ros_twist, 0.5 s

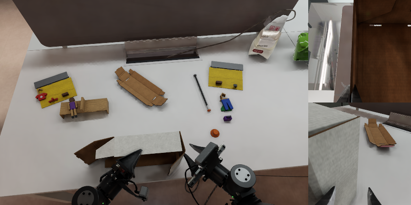R 352 -126 96, 74 64 -21, 65 -76 0, 36. L 334 38 160, 73 -69 1, 1 0 -100, 3. Camera 164 0 748, 51 -3 -86, -6 -100 0

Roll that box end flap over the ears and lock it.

right_twist: {linear: {x: -0.002, y: 0.003, z: 0.002}, angular: {x: 0.01, y: 0.00, z: 0.02}}
right_gripper: {position: 0.036}
left_twist: {linear: {x: 0.000, y: 0.000, z: 0.000}, angular: {x: 0.00, y: 0.00, z: 0.00}}
left_gripper: {position: 0.000}
